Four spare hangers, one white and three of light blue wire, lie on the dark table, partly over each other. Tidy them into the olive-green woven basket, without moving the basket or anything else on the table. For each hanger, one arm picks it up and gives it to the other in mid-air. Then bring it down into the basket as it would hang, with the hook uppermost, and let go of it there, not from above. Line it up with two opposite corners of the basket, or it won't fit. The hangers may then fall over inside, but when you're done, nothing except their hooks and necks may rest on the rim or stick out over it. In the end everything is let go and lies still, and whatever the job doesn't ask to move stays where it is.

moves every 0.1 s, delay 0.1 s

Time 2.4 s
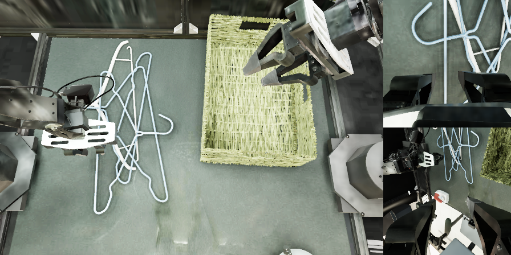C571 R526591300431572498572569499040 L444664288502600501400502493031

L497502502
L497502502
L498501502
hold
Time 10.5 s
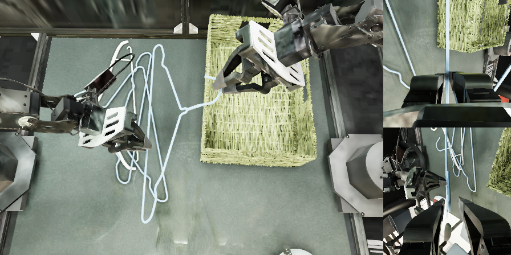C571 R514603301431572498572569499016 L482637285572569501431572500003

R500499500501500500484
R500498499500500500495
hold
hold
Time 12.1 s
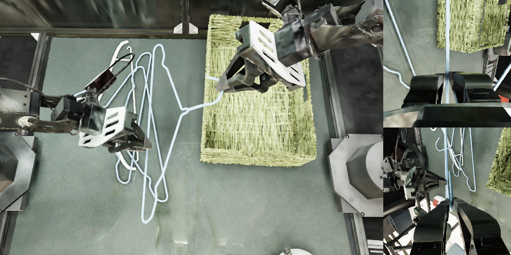C571 R514603301431573498573569499002 L482637285572569501431572500003

L500500499500500500527
L500501500499500500518
hold
hold
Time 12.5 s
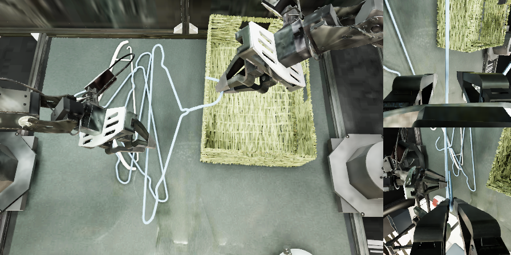C571 R514603301431573498573569499002 L482636284572569500431572499028

L499502501
hold
L496498501
R500500502 L492494501
R505498507500499498498 L489493504500499504500
R508495513501497496498 L488495506499498507500
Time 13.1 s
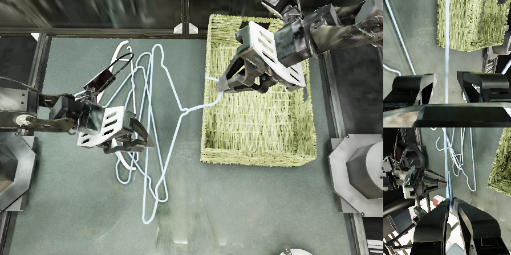C571 R514603301431573498573569500002 L481636285572570500430572499028

R516492524500494491498 L492503512498497514500
R521490532500492488498 L496509517498496518500
R529488542501489484498 L501524523497495524500
R534486546501487481498 L505534527497494528500
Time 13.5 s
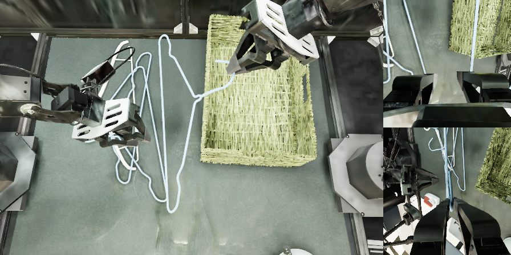C571 R520599309439579493579561509002 L479637289559581500419558495028

R537487547502486479498 L503539531497492530500
R538489546503485478498 L501540533497491531500
R537494542504484478498 L497539532498491528500
R537496538505484478498 L496539530499491526500
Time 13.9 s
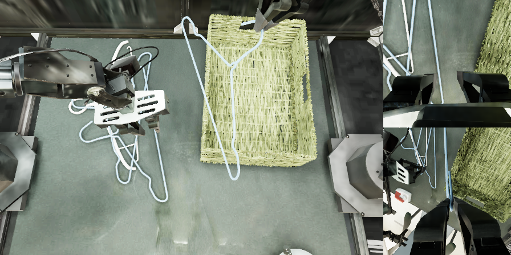C571 R533593327465593488588537530002 L480653300522598501404522485028

R533499532505487481498 L495534523499492520500
R529501526505489483498 L494530517500494515500
R522502518504492488498 L495521510500496509500
R516502512503494491498 L497515505500497504500
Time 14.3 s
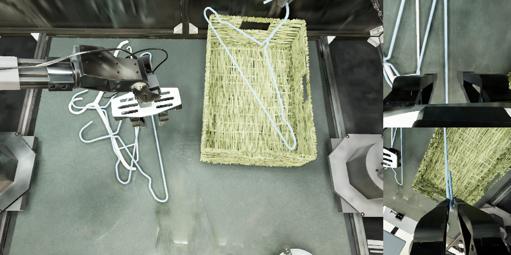C571 R543593337486599491587517546002 L479665307502600501402502479028

R509501507501498495498 L499506502
R505502503
R503502501 L498498500
R503502501 L498498501
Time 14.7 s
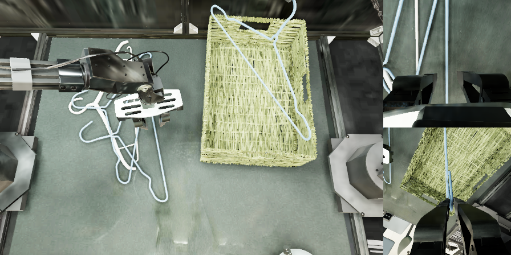C571 R545593338489599492586513549002 L479667307501600501402501478028

R502502501 L497498500
R502502501 L498497500
R501501500 L498497500
L499498500
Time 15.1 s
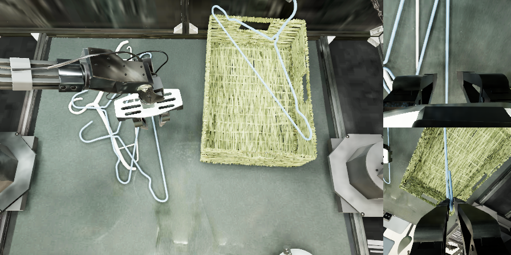C571 R545593339490599491586513549002 L479667307501600501403501477028

L499498500
L499498500
L499498500
hold
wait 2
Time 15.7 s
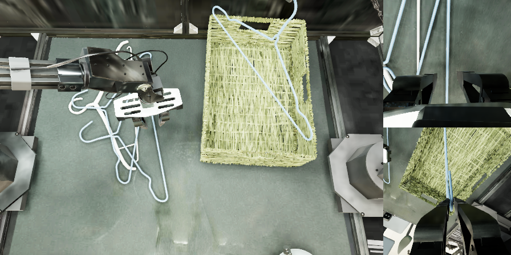C571 R545593339490599491587513548002 L479666307501600501403501477028

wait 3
R502502500 L501503500
R503503499501501499498 L502506501
R505508499501502498498 L501512501
R507510497 L500517501
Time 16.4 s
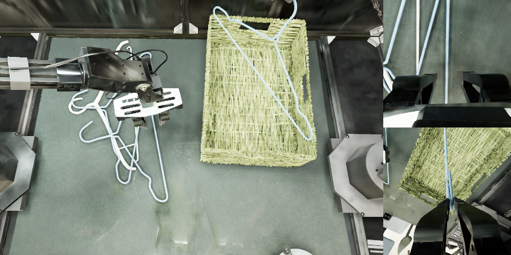C571 R546595339491599491587512548002 L479666308502600501403502477028

R505512496501501499498 L499521501
R504514497 L498522500
R503518497 L498519500
R503520498 L498517499499501503500
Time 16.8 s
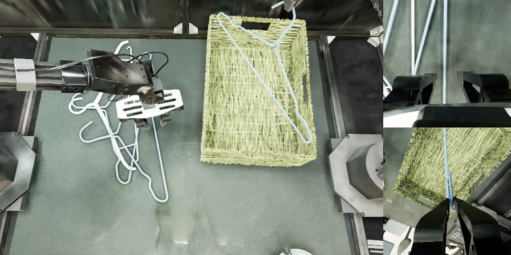C571 R547601339493599492588510546002 L480671308503600502403503476028

R505525499500500502498 L498514499
R507530501499500504498 L497513499
R509534502498500505498 L499509499
R509536502498500505498 L499509499
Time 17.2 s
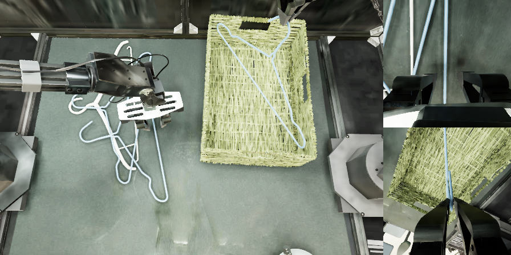C571 R549612340491599490588513546002 L480672308502600501403502476028

R509536502498499505498 L498509499
R508536501498499505498 L498508499
R506529500499500504498 L498508499
R505522500500500504498 L498506499
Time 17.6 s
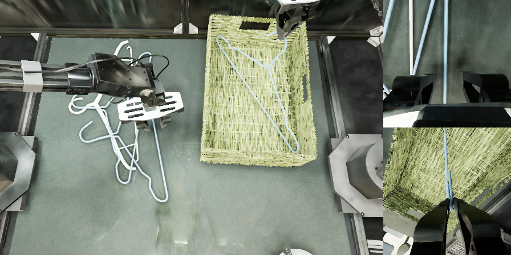C571 R552625341486598487588518545002 L480674308501600501403501476028

R502514498 L499503500
R501508498
R501502498
R501500497
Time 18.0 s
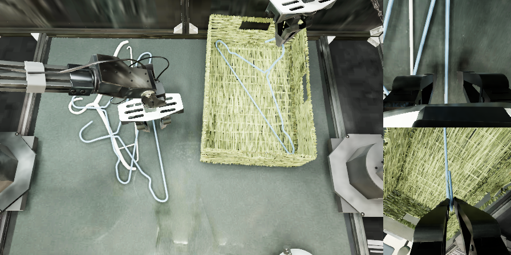C571 R552629341485598487587520545002 L479674308500600501403501477028

R501498497
R501499497
R501499497
R501499497
R500499498
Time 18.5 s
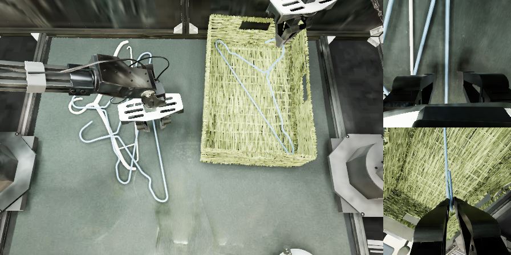C571 R553629341484598487587520545002 L479674308500600501403500477028

hold
hold
hold
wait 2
R500500500500500500522 L501500499500500500473
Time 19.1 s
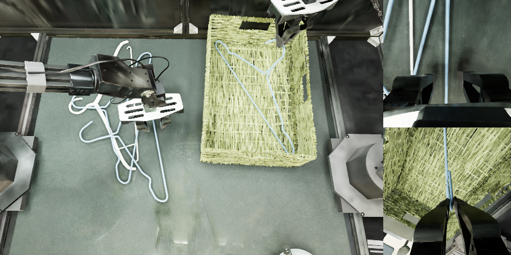C571 R553629340484598487587520545002 L479674308500600501403500477028

R500500500500500500522 L501500500500500499473
R500500500500500500516 L501500500500500499486
hold
hold
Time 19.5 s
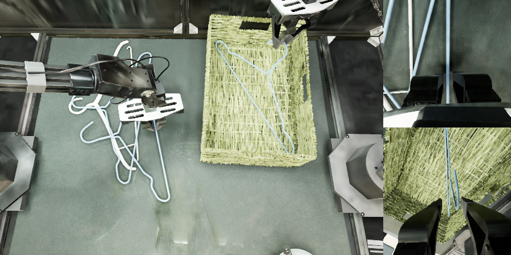C571 R553629340484598487587520545023 L479674308501600501403501477002

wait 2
R501494500 L500496500
R502488501 L499493500
R502478502500501500516 L499480499
R501471503501501501516 L500467500
R498469501502502502509 L503453499501503499499
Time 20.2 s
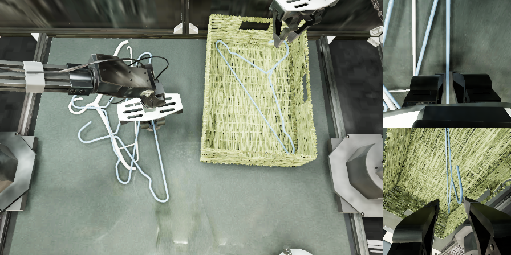C571 R553624340484598486587520546039 L478672308498600500403498477002

R496471499503504503500 L505446498501506499499
R491477495503505504500 L505449494501513501499
R487484492503505505500 L504453490501518502499
R483487489503504505500 L503463484501525503499
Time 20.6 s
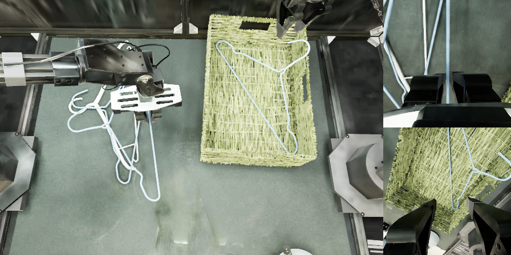C571 R552617339480597490588522541039 L477657307495600500401495489002

R482490488503504505500 L503471481502528503499
R484492487502504505500 L502476481502530503499
R485493487501504505500 L501477481502530504499
R485492486501504505500 L499477483503530504499
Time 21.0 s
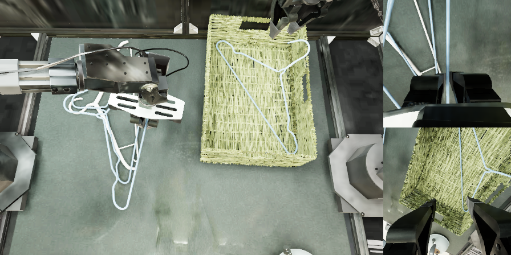C571 R546613335474596494589527537039 L476652301488599502404488525002

R486493486501505505500 L499478484504530503499
R486493486501505505500 L498478484504530502499
R486492486501504505500 L498478485505530502499
R486492486500504505500 L497480486506530502499
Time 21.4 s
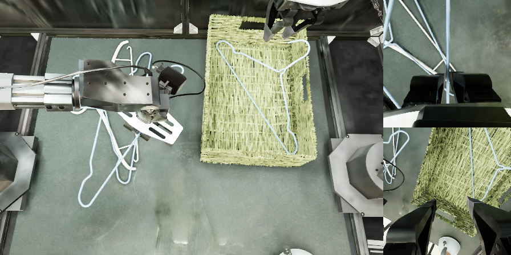C571 R543611332468595497589531533039 L474648297484598509418482554002

R487493485499504506500 L494482487506530503499
R487493485499504506500 L492484488506530503499
R487493486500504506500 L492485490506530502499
R487493485500504505500 L492485492507530502499
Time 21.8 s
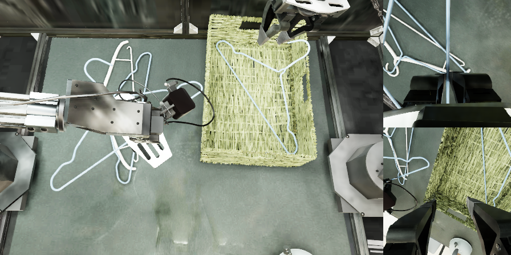C571 R538607326461592499588538527039 L471644293485596522448473582003

R488493485499504505500 L493486493507530501499
R488493484498504505500 L493487495508530500499
R489493485498504506500 L494488496508530499499
R489492484498504506500 L495488498508530499499
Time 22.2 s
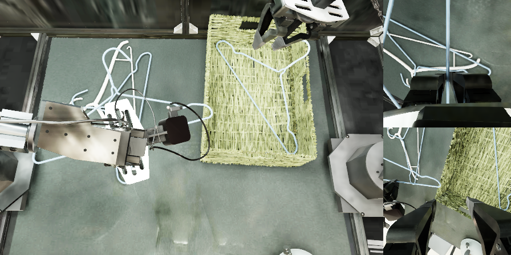C571 R535604322455589500587543523039 L468641291492594532478467592003

R489493484498504506500 L496489499507530499499
R489493484498503506500 L498490502507530497499
R490493484498503506500 L498491503507530497499
R490493484497503505500 L500491504507530496499
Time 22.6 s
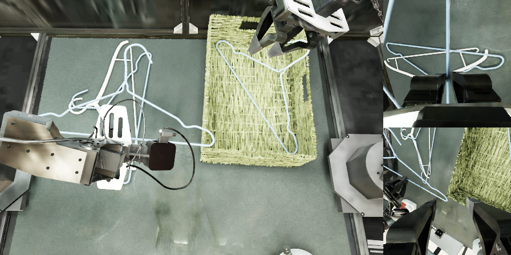C571 R532601316448585501584552517039 L466639293508591541517459590003

R490493484497504505500 L502492504507531496499
R491493484497504506500 L504493506507530495499
R491493484497503506500 L505494507506530494499
R492493484497503506500 L508495508506530494499
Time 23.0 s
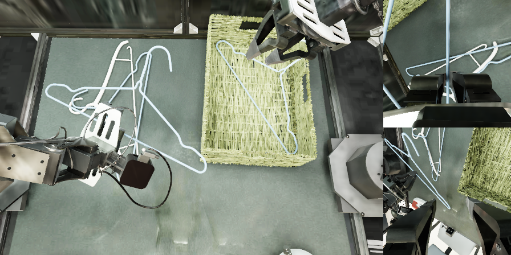C571 R529597311442582501581557511039 L467637294524588541544452576003

R492493484496503505500 L509495511505529493499
R492493484496503505500 L511496513505528493499
R492494484496503506500 L513496514504528493499
R491496485496502505500 L515498513503528493499
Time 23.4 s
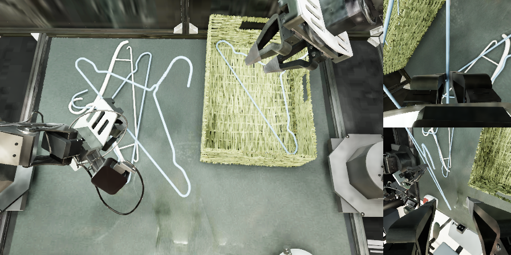C571 R528594306436577500577564505039 L470636298544583534566444550003

R491498486496502505500 L517498513501527492499
R489502489496502504500 L520499513500526491499
R488505491497502503500 L521498513499525491499
R488509495 L521498512497521492499
